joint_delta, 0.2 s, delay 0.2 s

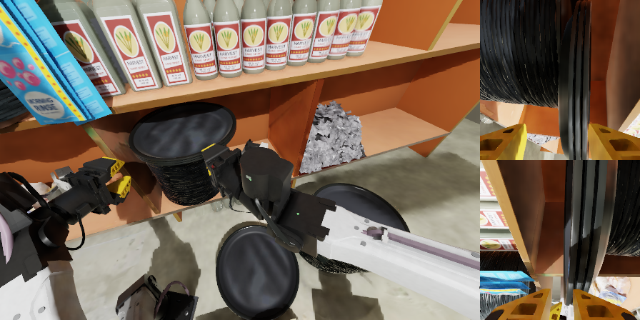R joints 64 96 83 14 15 89, 267 157 605, 64 77 0, 1 0 -100, 15. L joints 53 38 60 -46 55 -66, 213 368 585, 97 -6 -23, 22 -10 97, 42. Camera -6 18 865, 70 17 -69, 15 -98 -8

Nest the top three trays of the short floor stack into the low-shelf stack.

R483558549493486502499 L500500500500500500499
